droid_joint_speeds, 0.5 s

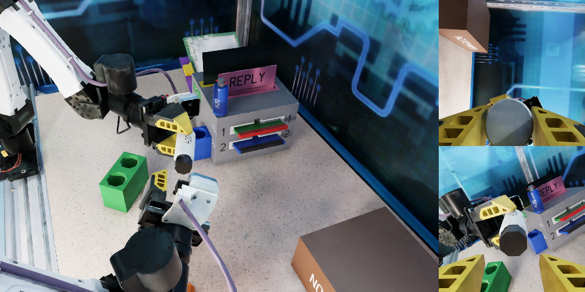R joints 7 77 16 70 -56 30, 278 -128 213, 43 90 9, 84 -37 -39, 45. L joints -37 97 41 58 27 -95, 322 -35 215, 44 -90 3, 5 5 100, 33. Camera 160 -514 658, 32 67 -67, 91 -41 3

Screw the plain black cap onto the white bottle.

[0.00, -0.02, 0.02, -0.04, -0.01, -0.02, 0.50, 0.00, -0.01, -0.01, -0.01, -0.02, 0.00, 1.00]
